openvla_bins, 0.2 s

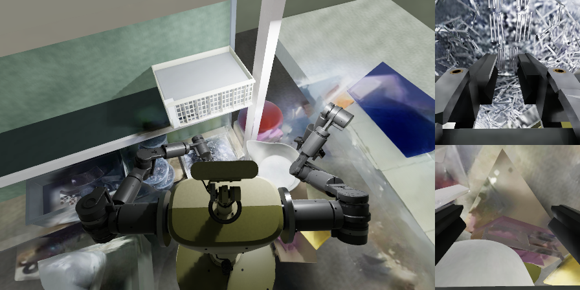R 454 46 1241, 5 55 83, 73 55 -40, 78. L -68 99 1492, 9 37 92, 90 36 -23, 22. Camera 1387, -2 -50 -86

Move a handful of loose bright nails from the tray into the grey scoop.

128 128 128 128 128 128 255 129 128 127 128 128 128 0
